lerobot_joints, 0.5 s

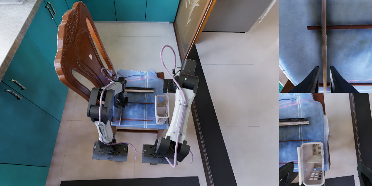R joints -13 75 90 -77 -6 -11, 282 -201 311, 46 -1 -89, -3 -100 0, 90. L joints -7 105 60 -51 1 -6, 277 116 34, -11 0 -99, 0 -100 0, 15. Camera -140 -36 970, 50 3 -87, 6 -100 0
{"right_j1.pos": -13.3, "right_j2.pos": 75.3, "right_j3.pos": 90.0, "right_j4.pos": -77.4, "right_j5.pos": -5.5, "right_j6.pos": -10.6, "right_grip.pos": 100, "left_j1.pos": -6.6, "left_j2.pos": 105.2, "left_j3.pos": 60.0, "left_j4.pos": -51.0, "left_j5.pos": 0.9, "left_j6.pos": -6.4, "left_grip.pos": 17}

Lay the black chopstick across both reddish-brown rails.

{"right_j1.pos": -13.3, "right_j2.pos": 75.3, "right_j3.pos": 90.0, "right_j4.pos": -77.4, "right_j5.pos": -5.5, "right_j6.pos": -10.6, "right_grip.pos": 100, "left_j1.pos": -13.9, "left_j2.pos": 105.9, "left_j3.pos": 78.0, "left_j4.pos": -66.2, "left_j5.pos": 1.2, "left_j6.pos": 4.8, "left_grip.pos": 16}
